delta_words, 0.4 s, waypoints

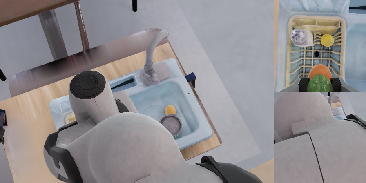R -92 953 334, 1 100 -1, 91 0 41, 28. Camera 1107, 0 90 43, 100 0 0

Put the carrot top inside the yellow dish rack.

R left 8 down 60 near 10 tipaway 1 cw 2 close 3
